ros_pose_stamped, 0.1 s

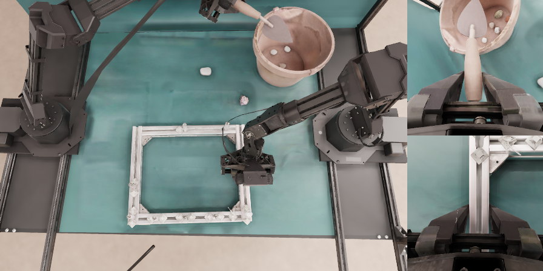R -166 -138 22, -52 -2 -85, -4 100 0, 30. L 290 -100 253, 9 -68 -73, -70 48 -53, 26. Camera -302 -6 895, 31 -1 -95, 2 -100 1
right_pose: {position: {x: -0.1658, y: -0.1381, z: 0.0224}, orientation: {x: 0.020, y: -0.962, z: 0.005, w: 0.272}}
right_gripper: {position: 0.0300}
left_pose: {position: {x: 0.2900, y: -0.1002, z: 0.2533}, orientation: {x: 0.370, y: -0.853, z: 0.353, w: 0.101}}
left_gripper: {position: 0.0262}

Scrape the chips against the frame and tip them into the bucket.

right_pose: {position: {x: -0.1661, y: -0.1380, z: 0.0224}, orientation: {x: 0.021, y: -0.962, z: 0.005, w: 0.272}}
right_gripper: {position: 0.0000}
left_pose: {position: {x: 0.2824, y: -0.0435, z: 0.2702}, orientation: {x: 0.436, y: -0.824, z: 0.330, w: 0.146}}
left_gripper: {position: 0.0158}
